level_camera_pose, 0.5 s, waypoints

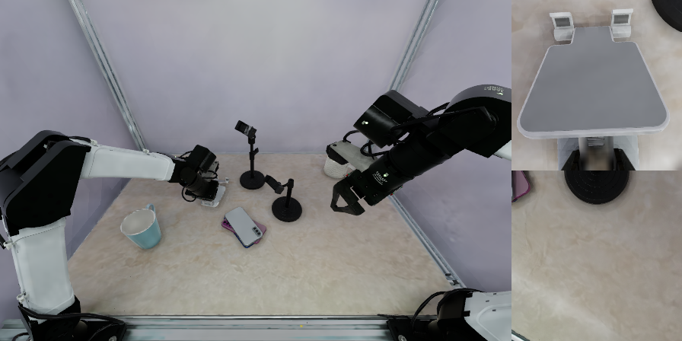R 212 322 294, -21 93 31, 84 1 55, 91. L -173 525 495, 12 88 46, 97 -1 -24, 23. Camera 575, 0 64 77, 100 0 0
R553580323479593531584501555091 L457631374512588546597499476023

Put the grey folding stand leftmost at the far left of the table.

R569574320481594528582499558092 L440623383512586550598499478000
